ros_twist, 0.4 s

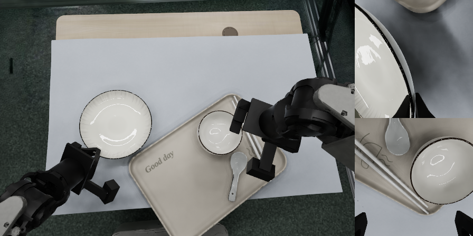R 486 -190 158, 1 0 -100, 41 91 0, 88. L 467 177 65, 46 -32 -83, -69 45 -56, 5. Camera 411 21 671, 22 -8 -97, -6 -100 7

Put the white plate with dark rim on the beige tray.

right_twist: {linear: {x: -0.001, y: -0.002, z: -0.002}, angular: {x: -0.01, y: 0.00, z: -0.01}}
right_gripper: {position: 0.090}
left_twist: {linear: {x: 0.003, y: 0.001, z: 0.001}, angular: {x: 0.00, y: 0.00, z: 0.00}}
left_gripper: {position: 0.000}
